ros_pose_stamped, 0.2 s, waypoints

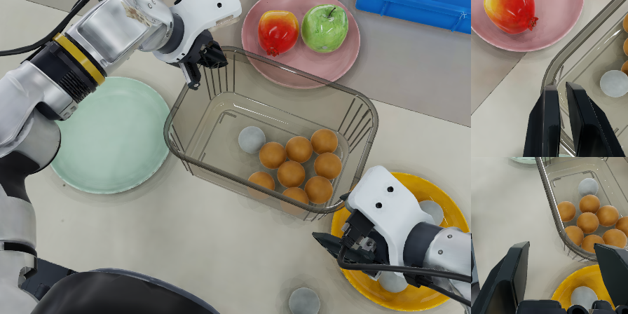R 236 -103 152, 22 72 -66, 94 -33 -5, 52. L 414 97 122, 38 -46 -80, -75 -66 1, 7. Camera 68 -43 695, 35 12 -93, 33 -94 0
right_pose: {position: {x: 0.2364, y: -0.1026, z: 0.1522}, orientation: {x: -0.748, y: -0.521, z: -0.322, w: 0.255}}
right_gripper: {position: 0.0516}
left_pose: {position: {x: 0.4140, y: 0.0970, z: 0.1217}, orientation: {x: 0.865, y: -0.392, z: 0.284, w: 0.135}}
left_gripper: {position: 0.0066}

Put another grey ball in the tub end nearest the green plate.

right_pose: {position: {x: 0.1994, y: -0.1209, z: 0.1369}, orientation: {x: -0.727, y: -0.535, z: -0.336, w: 0.269}}
right_gripper: {position: 0.0519}
left_pose: {position: {x: 0.4139, y: 0.0968, z: 0.1218}, orientation: {x: 0.866, y: -0.391, z: 0.282, w: 0.134}}
left_gripper: {position: 0.0000}
